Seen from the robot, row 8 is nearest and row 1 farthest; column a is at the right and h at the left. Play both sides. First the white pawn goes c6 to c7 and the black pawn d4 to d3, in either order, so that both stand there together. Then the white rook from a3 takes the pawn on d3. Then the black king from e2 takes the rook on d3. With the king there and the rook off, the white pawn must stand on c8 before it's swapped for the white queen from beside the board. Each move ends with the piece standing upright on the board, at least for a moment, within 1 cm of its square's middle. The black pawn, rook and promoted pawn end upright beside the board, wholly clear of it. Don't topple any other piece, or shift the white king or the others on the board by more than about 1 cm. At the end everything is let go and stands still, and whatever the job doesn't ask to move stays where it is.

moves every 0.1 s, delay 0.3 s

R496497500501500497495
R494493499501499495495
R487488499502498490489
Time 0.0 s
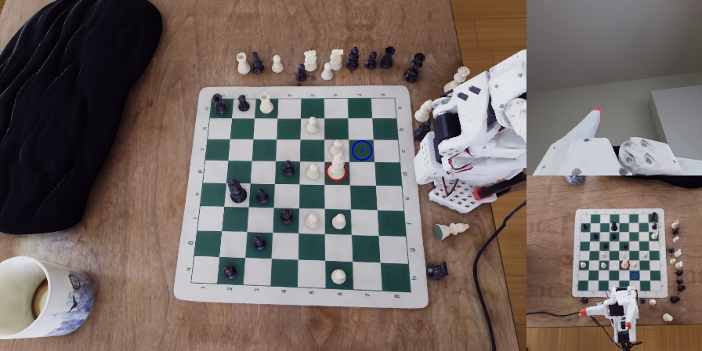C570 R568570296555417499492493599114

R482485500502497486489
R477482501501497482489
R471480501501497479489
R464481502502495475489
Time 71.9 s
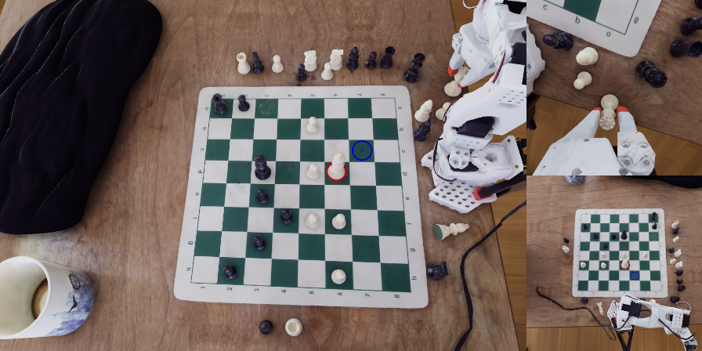C570 R566637339501600499535498406016

R458500490499449500500
R459502480498446500500
R462502473498445499500
R469502467498446499500
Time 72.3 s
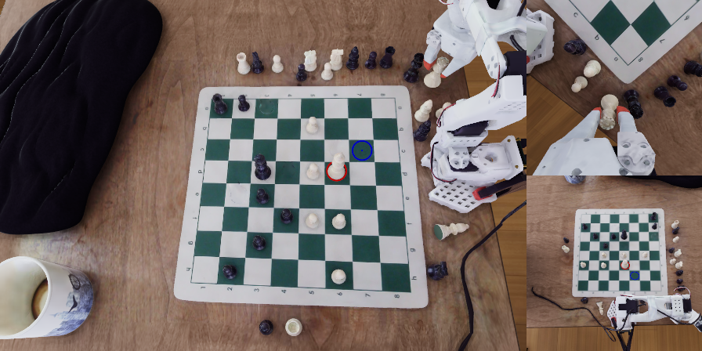C570 R551633340501600502583500444016

R476503462498446499500
R485502459498446499500
R492502456498447498500
R500504462499454498500
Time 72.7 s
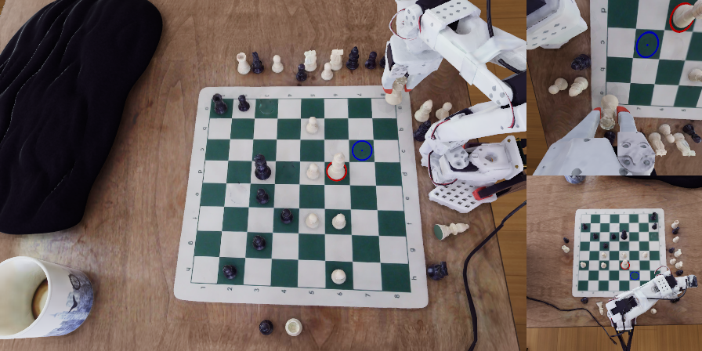C570 R537634327500600503598499522016

R506505469499461499500
R505506480500475499500
R502507490500487500500
R502504496500495499500
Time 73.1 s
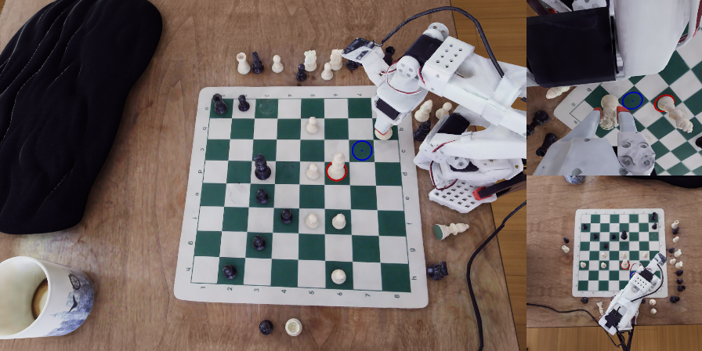C570 R535634312499600503562499578016

R502502499499500499500
R501501499
R501501499
R502501499
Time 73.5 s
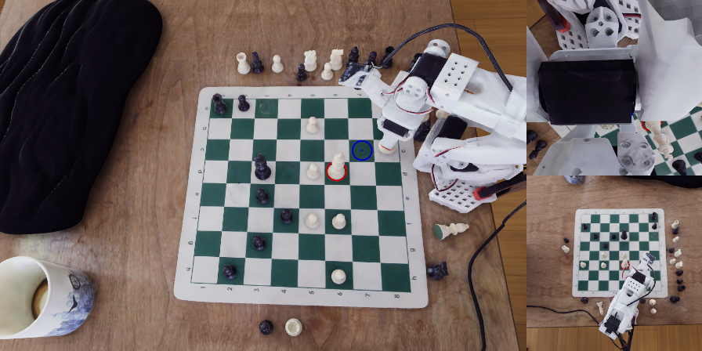C570 R536635310499600502555498584016

R501501499
hold
hold
R501501499
R501501499
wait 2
R500504499
R500506499500498500500
R501507499
R502508499499499498500
R501506499
R501504499
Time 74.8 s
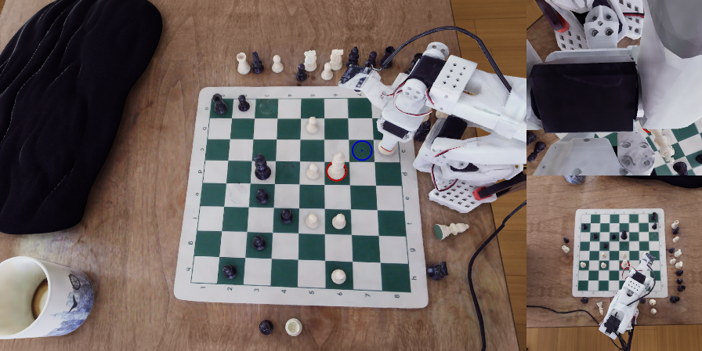C570 R536637309500600502555498584016

R501502499
R500501500500500500500
R500500500
hold
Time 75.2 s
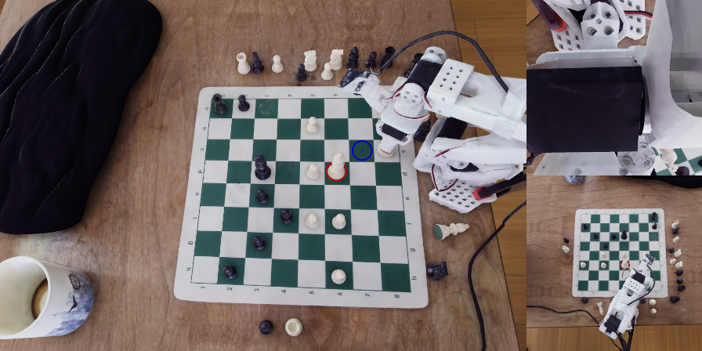C570 R536638309500600502555498584016

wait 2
R502501502500503500516
R503500504500506500516
R502498505500506500511
R500496506501505501500
R494487513503507503500
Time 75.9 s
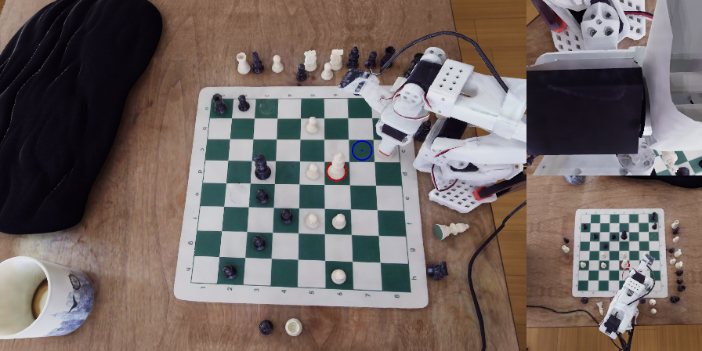C570 R536638310500600502556498583028

R489478520504510505500
R485472526506511507500
R484470530507511508500
R487478526506508507500
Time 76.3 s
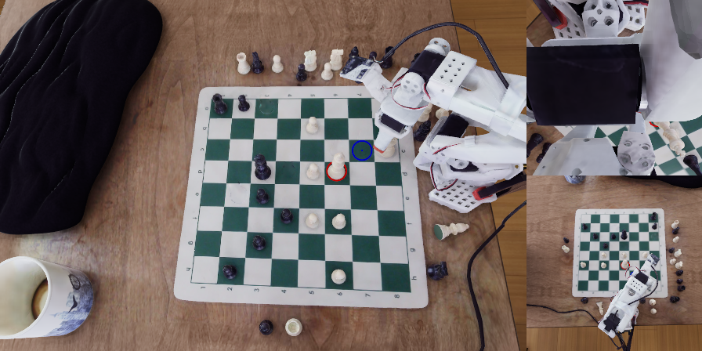C570 R534634314496600505563499577030

R490487520505505505500
R496495509502503502500
R500499501
hold
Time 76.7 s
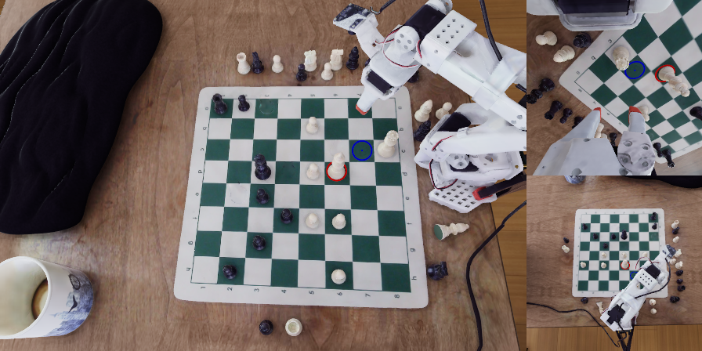C570 R528625323489599513571499571030

hold
hold
hold
hold
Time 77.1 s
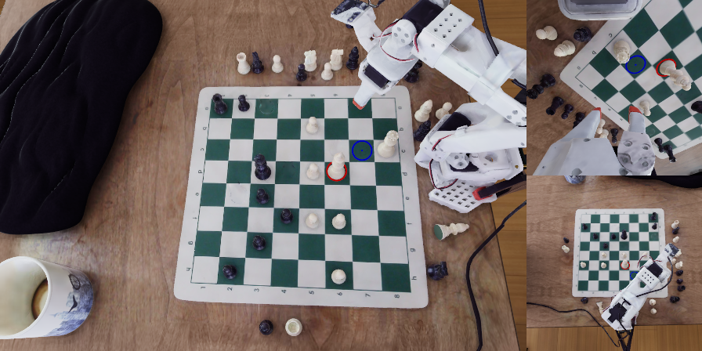C570 R528625324489598513571499571030

hold
hold
hold
hold
